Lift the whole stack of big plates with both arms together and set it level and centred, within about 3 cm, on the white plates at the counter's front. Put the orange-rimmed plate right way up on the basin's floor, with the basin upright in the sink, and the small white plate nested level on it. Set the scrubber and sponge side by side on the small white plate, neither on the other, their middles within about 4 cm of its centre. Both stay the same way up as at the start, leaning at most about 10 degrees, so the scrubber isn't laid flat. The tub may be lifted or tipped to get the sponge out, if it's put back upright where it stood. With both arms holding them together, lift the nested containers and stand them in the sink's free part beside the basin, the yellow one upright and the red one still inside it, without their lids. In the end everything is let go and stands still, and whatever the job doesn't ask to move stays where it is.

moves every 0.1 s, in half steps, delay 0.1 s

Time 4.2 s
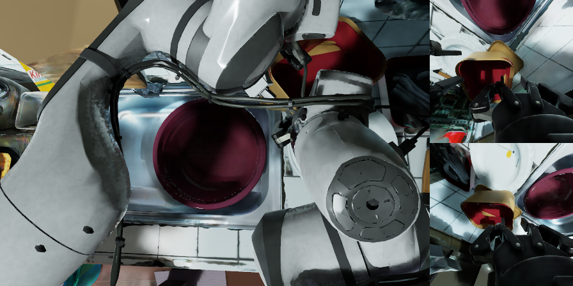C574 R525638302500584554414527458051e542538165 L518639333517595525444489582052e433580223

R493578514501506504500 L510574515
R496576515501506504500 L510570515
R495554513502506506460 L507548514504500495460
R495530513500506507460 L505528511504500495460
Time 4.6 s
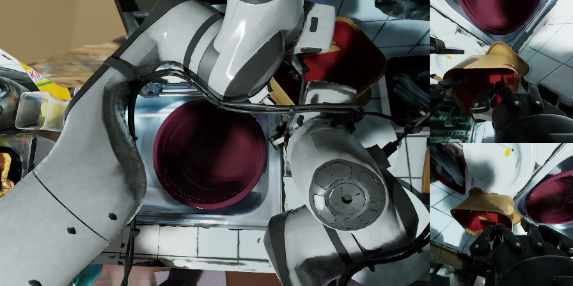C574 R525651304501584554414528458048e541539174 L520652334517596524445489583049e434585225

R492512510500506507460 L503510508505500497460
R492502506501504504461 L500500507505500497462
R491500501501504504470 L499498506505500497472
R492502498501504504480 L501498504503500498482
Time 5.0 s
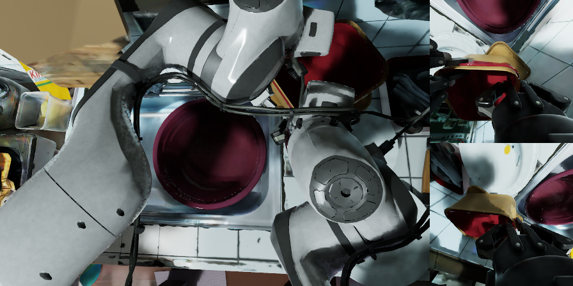C574 R524652305500584554413527458016e542539178 L521652335518595525445489583013e434586225

R493482497501506504484 L494488502502498499487
R492462496502504503486 L486480500502498499489
R490448492502504503486 L484466498502498499489
R488434489503502501486 L482454495502498499489
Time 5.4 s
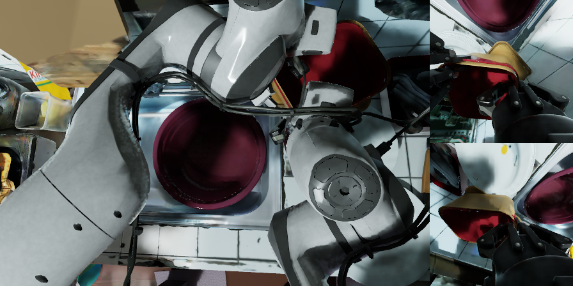C574 R524652305499584554412525459013e542540178 L521650335519595525445489583011e434585225

R491442487 L483464492
R496452486 L487476492
R497466485 L489492491
R500474486 L492500491
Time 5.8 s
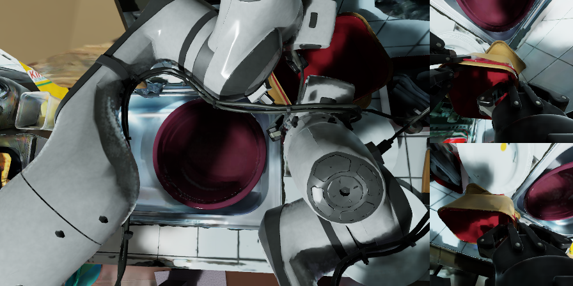C574 R522647306499584555412525461013e541539175 L520645335519594527446487583011e433582224

R501478487 L493504493
R501478487 L493504493
R502476489 L494502494
R503478491 L495502496
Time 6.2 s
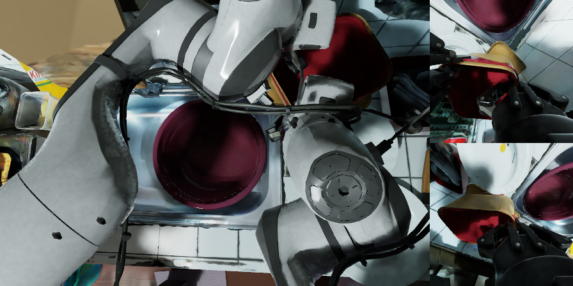C574 R522647305499584554412525460013e541539174 L519645335519595527446488583011e432581223

R504482492 L496506498
R504486495 L496510501
R503490498 L495514503
R502494499 L493516504
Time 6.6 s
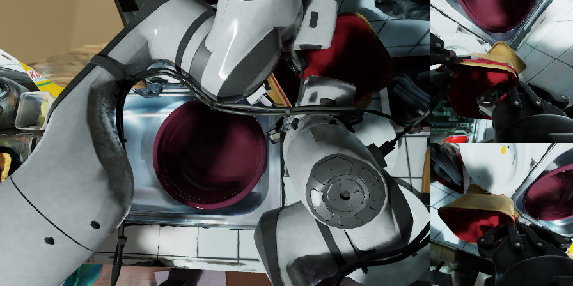C574 R522645304500584554412526460013e541538171 L520643334519595526446488583011e432579223

R501494502 L493518507
R499496503 L493518507
R501496504 L494518509
R501496504 L492520510
R501498504 L492520510
R501498504 L492520510
R501498504 L494520509
R501498504 L492520510
R501498504 L492520510
R501498504 L492520510
R481498489500496500490 L468520492497492499490
R459498472498492501490 L443522476496486501490
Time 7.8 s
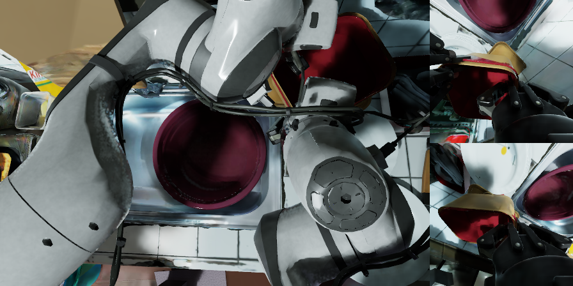C574 R522645304500584554412526460013e541538170 L519643333520595526446488583011e430577221

R426498444498484501490 L401522446496480501490
R399496421498478501490 L368522422496474501490
R382496403497474499490 L348520402496470501490
R373498390494472499490 L333524388496468501490
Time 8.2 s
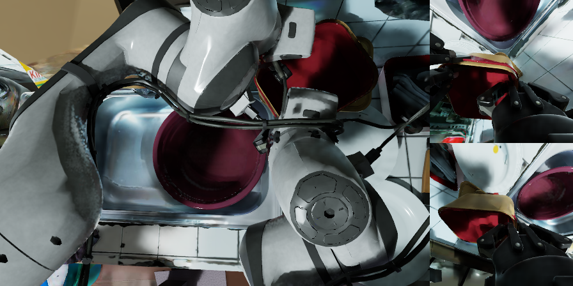C574 R513644299495584554415525454013e540538167 L509642328517595526440489579011e425567216

R370508382493470497490 L331534377493466500490
R373514378491470497490 L333542374493466500490
R377512385493470497490 L338538377494466499490
R381504394495470496490 L344526386496468498490
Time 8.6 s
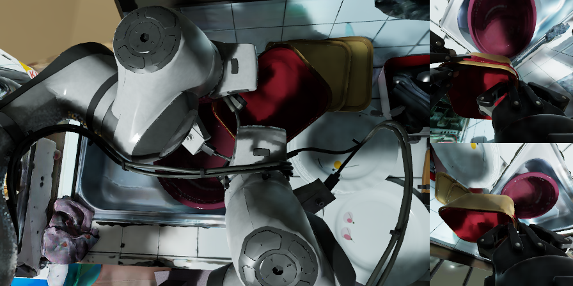C574 R494645284488585551421523443013e540538158 L485644312512596525429490570011e413550201

R384502407495470496490 L346522396498468497490
R387502417495470496490 L348524407498468497490
R386512434496470498490 L351532422499468498490
R386520449498470497490 L352538433499468498490
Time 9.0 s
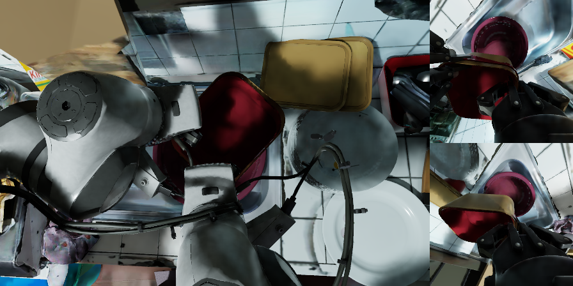C574 R476646270481586547431522431013e540538154 L463646297509596525420492559011e403541184

R385534469499470498490 L351552453499468498490
R380544487499470498490 L345560470499468498490
R375554507500468500490 L341568486502466499490
R372562518499468498490 L337574498502466499490
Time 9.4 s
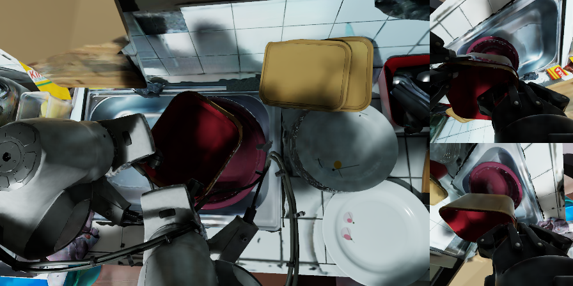C574 R460650262475587543442522421013e537538159 L443650287506597525412493546012e397538173

R371566527498468501490 L337578506501466502490
R369568530497470502490 L340578509499468503490
R368568533498472504490 L340578509501468504490
R368568533498472504490 L341576511501470504490
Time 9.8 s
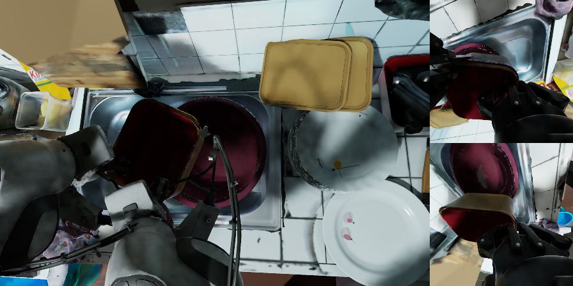C574 R442659263469587538458523412013e530541175 L421659284503596526405494530012e393538170

R367570532498474504490 L342578509501470504490
R368574533497474502490 L344580508498470504490
R380580533497476502490 L357588509498470504490
R393588534497476502490 L371594509498472504490
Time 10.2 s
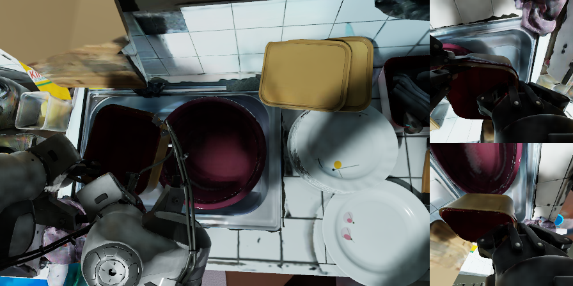C574 R424667265463587532472523407013e523547192 L400668282499596527401494515012e391538173

R417602531498482501490 L402608515498480504490
R435612529498490501490 L425618521496488505490
R457624526 L450630522495494503490
R471634522 L467640522495498503490
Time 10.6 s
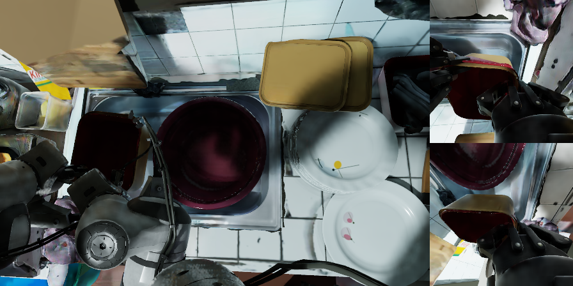C574 R413678266460587528481522404013e514556203 L387679281496596528400494505012e391540182

R481638518 L477644523495500503490
R483642518 L481648522495500503490
R486628519 L482634524495500503490
R488614518 L485620524495502503490
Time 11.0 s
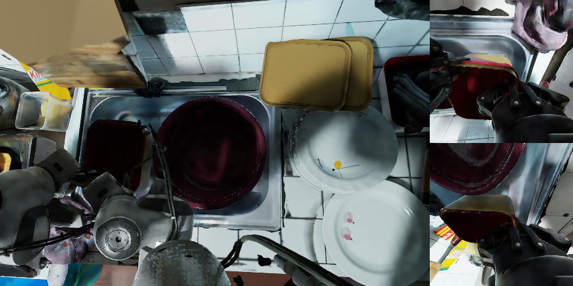C574 R411695267459587527483522404013e504565207 L385696281496596528400494504011e391546198

R491594518 L487600523495502503490
R492580517 L488584522495502503490
R494558516 L490564521495500503490
R493544514 L491548518495500503490
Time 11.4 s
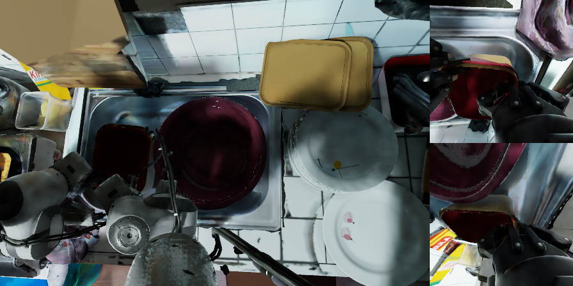C574 R410705267459587527483522404013e498572208 L384706282496596528400494504011e392552210

R495532513498504501521 L490538517495500503523
R495526511498504501521 L491532516495500503523
R497524509498504501521 L493530514495500503523
R508542494498502497513 L498522523498502504513
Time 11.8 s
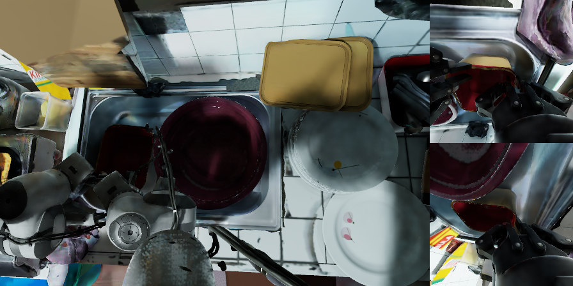C574 R408703272457585530480523405029e496574209 L383711280495597525400494503031e392554213

R514556478496500493500 L501506533
R512556475496498493500 L505496535
R506546477495498496500 L505492525
R501526487 L501494512
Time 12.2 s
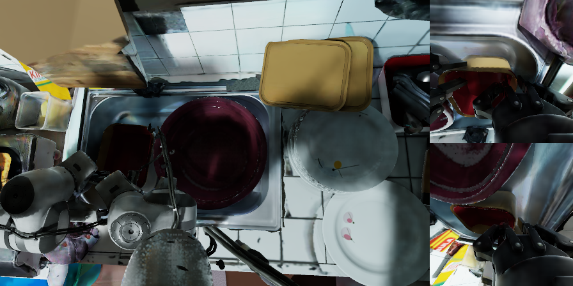C574 R410707270459587529480522405034e495575209 L383712283494596526400493504035e393557216

R499508498 L500496500
L498498494
L498498494
L501498494
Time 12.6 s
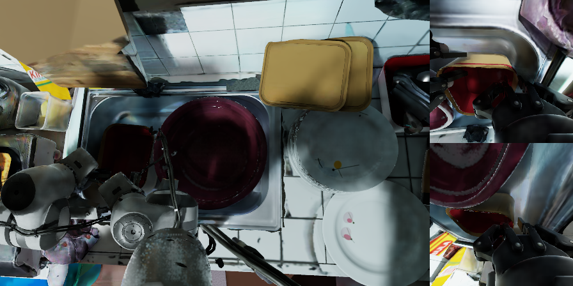C574 R410709269459587528480522404034e495576209 L383712285494596526400492504035e394557216

L501496494
L501496494
L502496496
L502496496
L502496496
L501496497
L501496497
L501496497
L501496497
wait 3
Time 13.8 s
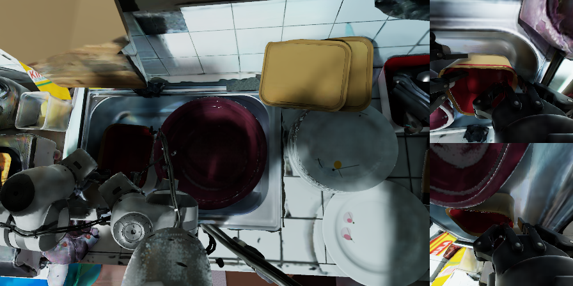C574 R410709269459587528480522404034e495576209 L383711284494596526400492504035e394556215

hold
hold
R504470495 L501468497
R509436492 L501436494
R522408490 L507408493
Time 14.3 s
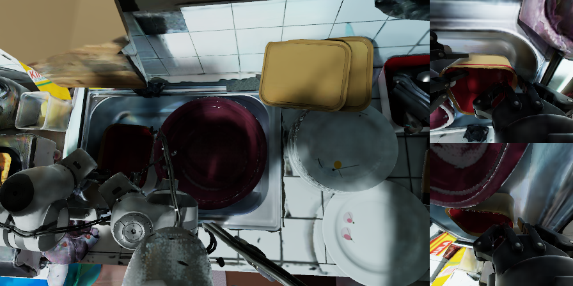C574 R409709269458587528480521404034e496576209 L383710284494596526400492504035e393555213

R539384493 L515390490
R594384504500516486505 L549398487496502498506
R643392512498530475505 L583412483492500496506
R682406513496542469510 L613430485488498493510
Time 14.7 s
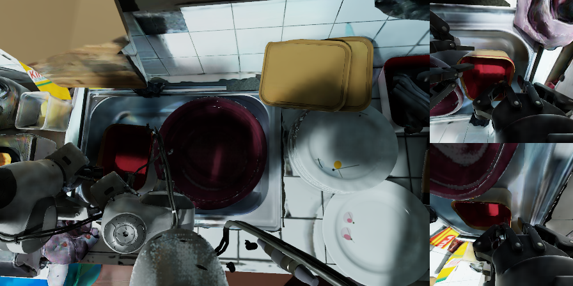C574 R413698268462588527477519405039e504567208 L388695283494597524400493504041e394547200

R698414507493550468506 L629442488486498493505
R705420500490554468511 L635448493486498493510
R705422497489556469506 L635450501486496493506
R705422497490556471510 L637452507486494493510
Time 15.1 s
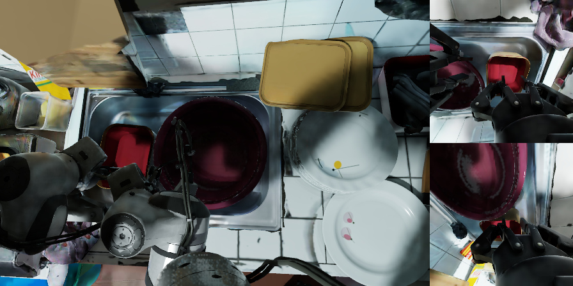C574 R439690271484594530458521412051e514555200 L407686280496599516400496505052e396542190

R702422496489556473506 L639454510486494493505
R700424496489556476510 L641458513486494490509
R698428497487556477505 L644462514487494487505
R694430498482554491500 L648468519487492477500
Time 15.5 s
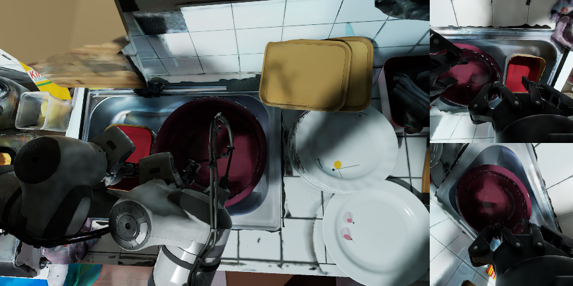C574 R462683273503596527441524423060e523547192 L425680279499600509400498504060e399541187

R689434498476554507500 L650474519490490468500
R686436500472552516500 L654484524492488462500
R687438502471548522500 L653492527492490460500
R683442503472546523500 L657500532492492460500
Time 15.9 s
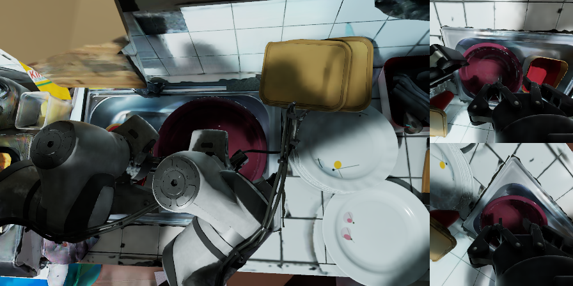C574 R489677276509599514421515440062e531543186 L446673279513599506401513497062e402542187

R675448503472546526500 L658504538494492458500
R668458505475542527500 L660510542493494461500
R660466513476540528500 L661514546494496466500
R655478523480534528500 L661520553492500474500
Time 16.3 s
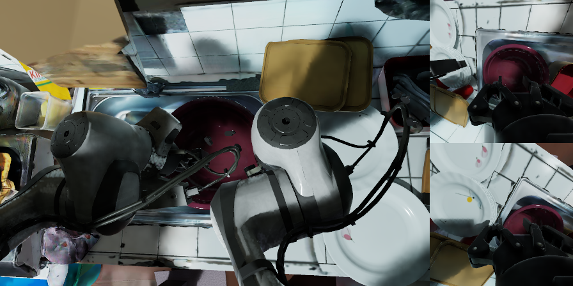C574 R517672279501600499408500461062e539541183 L468671280531595502405531492062e406544191

R651488531483530528500 L662526558494504480500
R649502542483528528500 L666530560491506482500
R648512548483526528500 L668536560489504483500
R648518555484526530500 L669538562489504483500
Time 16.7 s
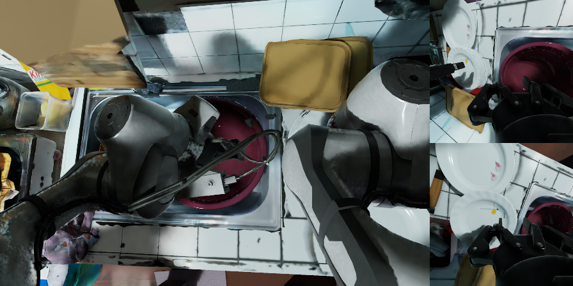C574 R542671282489599490403487479062e544543188 L490671284539592498408539494062e413550200

R649522561486526529500 L669540565489504483500
R650522565486526529500 L669542565490504485500
R651520567487524531500 L667542566488504486500
R626514562491520526500 L644540560489504488500
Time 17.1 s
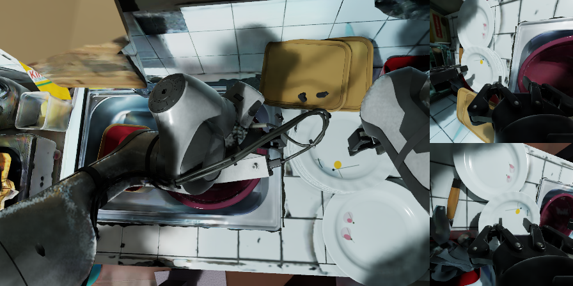C574 R566676287476596484403475496062e550549201 L513673289545589492411545496062e421559210

R604508558494516523500 L620538557493502490500
R559498545500510517500 L578534549496500493500
R525488537502504513500 L546530539497498495500
R503480527504500509500 L526524531
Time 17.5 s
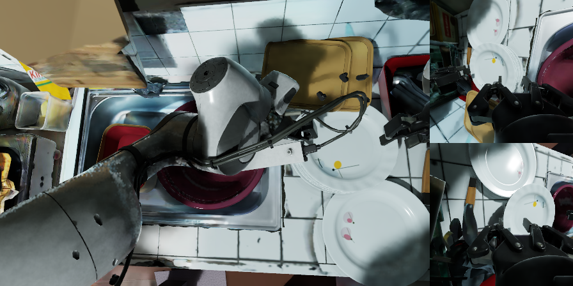C574 R582681292467593481405468507062e557557212 L528676293548587488412548496062e428569217

R495474521506498508500 L515520526
R494472516506500508500 L512518521
R495472513506500508500 L508518519
R498476508506500506500 L506518516
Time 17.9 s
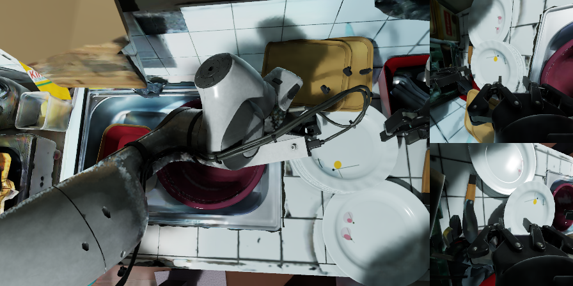C574 R582680295466592481406466507062e557559214 L530677294549587488413548496062e429572219

R502484503505498504500 L503514512
R501490497 L503508508
R497494495 L501500504
R497496495 L500496500
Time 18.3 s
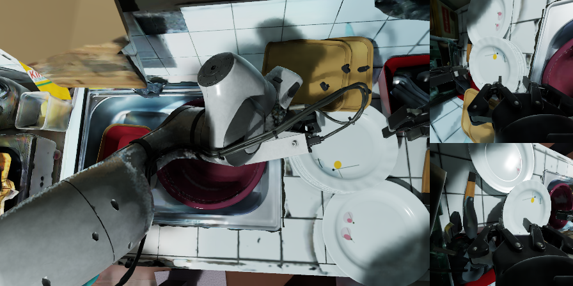C574 R582678296464592483407464505062e557559214 L530679297549586488413549495062e430574220

R497496495 L501494497
R497498495 L499496496
R498500494 L498498497
R498502494 L498498497
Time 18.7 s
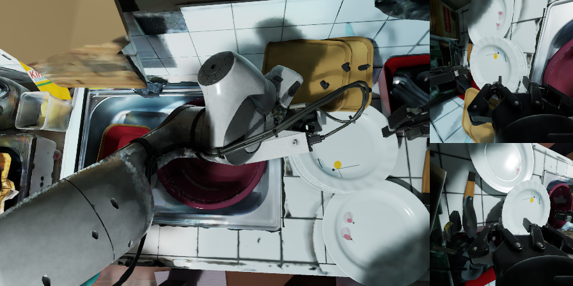C574 R582678296464592483407464505062e557559214 L531679297549586488413549495062e430575220

R498502494 L496498498
R499502496 L496498498
L496498498
L498498497
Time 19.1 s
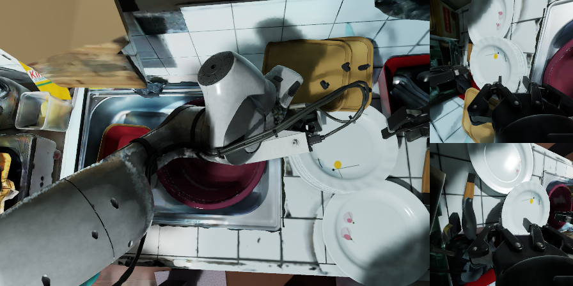C574 R581678295463591482407464505062e557558214 L531679297549586488413549495062e430575220

L498498497
R502500503 L498498497
R502502503 L498498497
R502530499 L502524492
R500558493 L507550488
R497578495 L515570490
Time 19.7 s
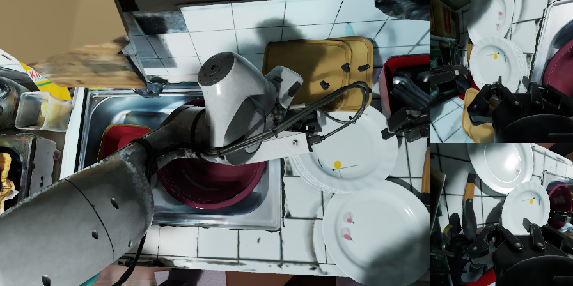C574 R582678295464592483407464505062e557558214 L531679296549586487413549495062e430575221

R491590501 L526582499
R488578508 L532572508
R489562512 L533558514506500498500
R495540513501500502460 L531538518508500497460
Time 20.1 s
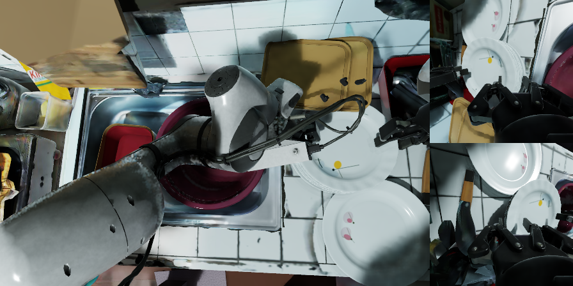C574 R580688293464592482407465506062e557560216 L531688293548587485412547493062e431578222

R497522514501500502460 L528522520508500497460
R499514513501500502460 L523514520508500497460
R499510513501500502460 L519512521508500497460
R494510509500500500460 L520518515506500498461
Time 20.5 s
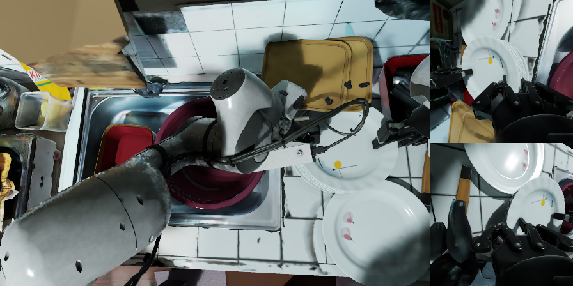C574 R579690293463591482407464505039e557562217 L534689293549586486413548494035e433580223

R485512503500500500463 L524518510506498498470
R485506503499500498463 L524512510506498498470
R485502503499500498463 L524506510504498499470
R485496503 L524502510
R485490503 L524496510
R485478503 L524484510
R487466502 L526472509
R486452497 L525458505
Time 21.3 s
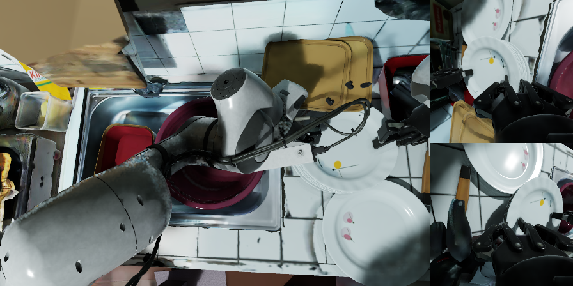C574 R579690293463591483407464505037e557561217 L534689293548586486413548495030e433580222

R488440493 L526446502
R491426487 L528432495
R492416481 L531420489
R487422480498500501466 L531422489
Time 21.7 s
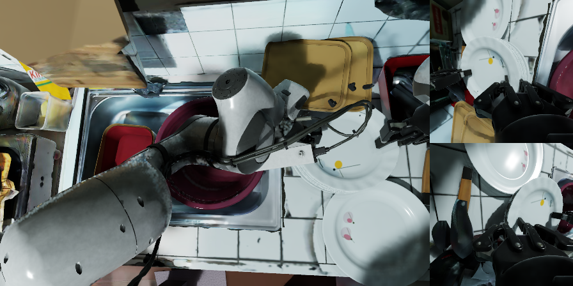C574 R580688293464592483407464505033e557561216 L534689293548587486412548496029e433580222

R479432483498502501469 L528426491
R472442487497500502471 L524434493
R470448491497500502471 L522440497502496496490
R469452494497500502471 L523442499502496496490
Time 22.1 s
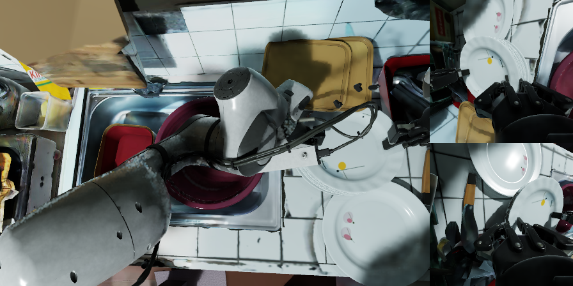C574 R582685292465592484406465505029e557558213 L535686291547587486412547496029e433578221

R469452494 L524444500502496496490
R469454494 L524446500502496496490
R469460494 L523452499
R468466492495500503490 L523456499
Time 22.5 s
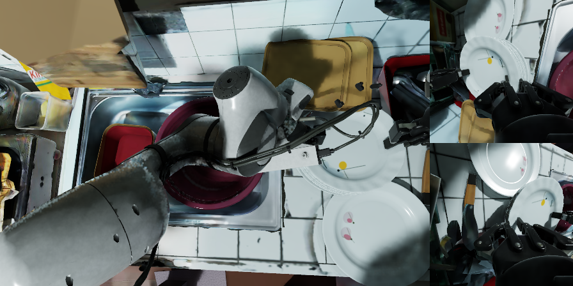C574 R582683292465592485406465505029e557557213 L535684292548587487412548497029e433577220

R469468494495500503490 L523460499
R469468494495500503490 L523460499
R469468494495500503490 L524460500501496497490
R471468496495500503490 L524458500501496497490
R471468496495500503490 L524458500501496497490
R471466496 L524458500502496496490
R471466496 L526458502502496496490
R471466496 L526458502502496496490
R471466496 L526458502502496496490
R471466496 L526458502502496496490
R500500500500500500490 L500500500500500500490
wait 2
R503492508 L503492508
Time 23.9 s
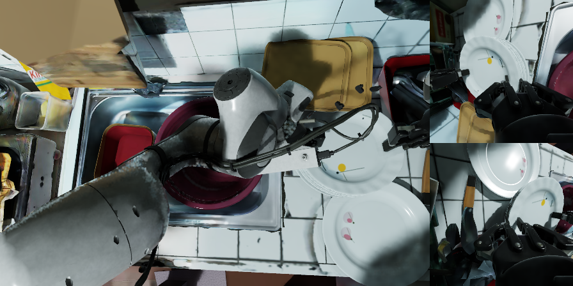C574 R581685290465592484406465505029e557557212 L534685290547587486412547496029e433577220

R503486512 L505486511
R504484514503500501473 L508484512
R503484512503500501474 L509484511
R488486508501500504483 L517482503502500496475
